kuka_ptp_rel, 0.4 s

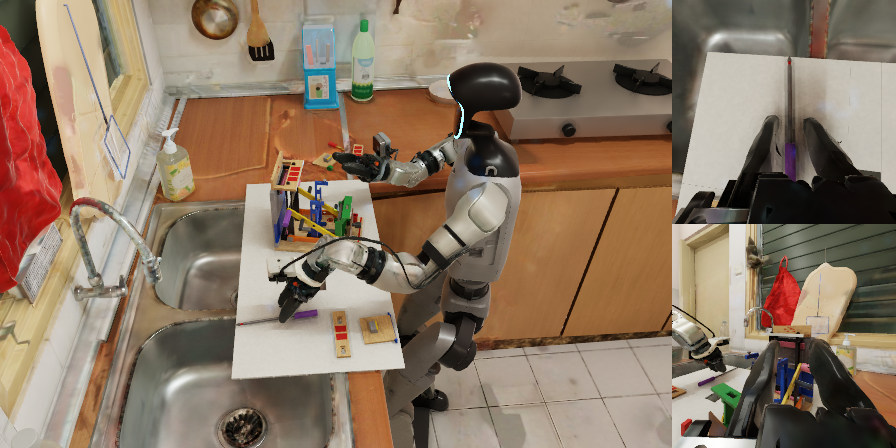R joints -14 -55 43 -13 45 -39 -7, 312 -85 165, 74 51 44, 58 -81 -3, 31. L joints -45 32 17 19 -66 85 51, 377 273 38, 53 21 -82, 32 -95 -3, 26. Camera 143 1033 919, 12 -76 -64, -99 -16 0

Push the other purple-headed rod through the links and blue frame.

R: GRIP(30.6)
L: PTP_REL {A1 -5.60, A2 4.97, A3 -11.28, A4 13.52, A5 -2.11, A6 -5.94, A7 -6.12}
L: GRIP(25.2)
